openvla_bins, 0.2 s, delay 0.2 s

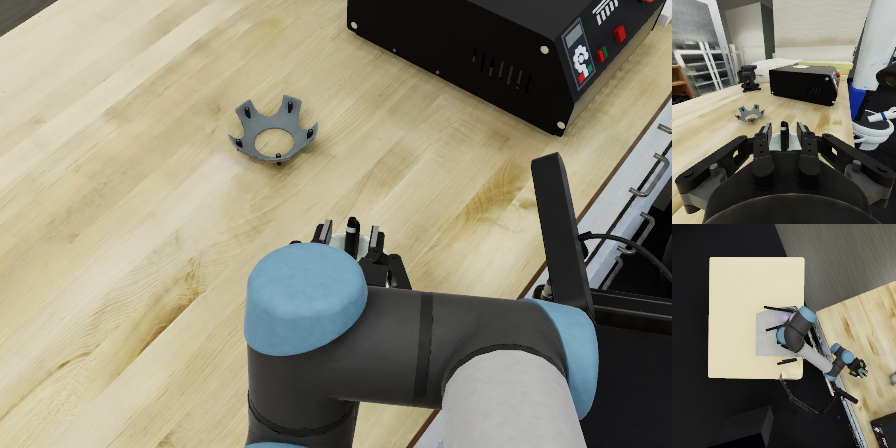R 13 16 795, 16 -57 81, 99 13 -10, 38. Camera 773, 1 -61 -79

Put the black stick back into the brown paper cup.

126 134 116 128 128 128 115
